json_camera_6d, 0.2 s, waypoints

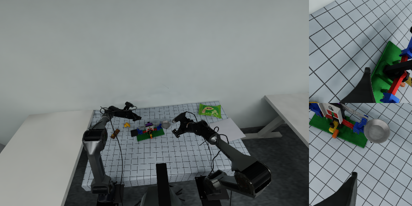R 162 163 814, -27 20 94, 79 -50 34, 91. L -136 106 980, 69 23 68, 64 25 -73, 68. Camera 984, -3 -66 -75
{"right": {"position": [0.162, 0.163, 0.814], "rotation": [-0.543, -0.839, 0.022, 0.793, -0.505, 0.340], "gripper": 0.091}, "left": {"position": [-0.136, 0.106, 0.980], "rotation": [0.341, -0.940, -0.025, 0.637, 0.251, -0.729], "gripper": 0.068}}

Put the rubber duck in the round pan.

{"right": {"position": [0.176, 0.166, 0.780], "rotation": [-0.479, -0.878, -0.001, 0.834, -0.456, 0.309], "gripper": 0.092}, "left": {"position": [-0.159, 0.117, 0.996], "rotation": [0.427, -0.903, -0.055, 0.638, 0.343, -0.689], "gripper": 0.068}}
